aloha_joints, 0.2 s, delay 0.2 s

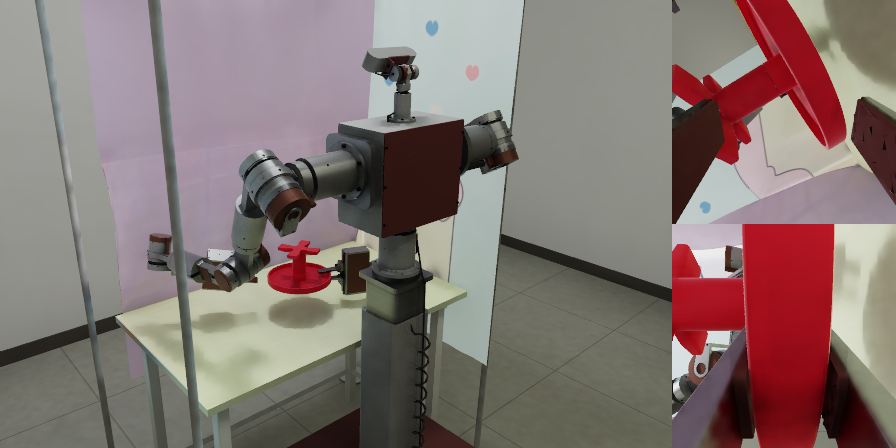R joints -32 100 83 74 -57 -99 77, 337 -3 119, 37 93 0, 0 0 -100, 20. L joints -122 -98 75 -57 -60 123 -140, 429 190 150, -43 -88 -19, 51 -7 -86, 61. Camera -1038 1079 935, 72 -60 -34, -64 -77 0
[-2.123, -1.712, 1.306, -0.996, -1.048, 2.146, -2.441, 0.73, -0.556, 1.739, 1.457, 1.294, -1.003, -1.729, 1.348, 0.23]

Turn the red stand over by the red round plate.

[-2.140, -1.665, 1.205, -0.712, -1.072, 2.091, -2.741, 0.72, -0.555, 1.739, 1.460, 1.292, -1.002, -1.732, 1.351, 0.00]
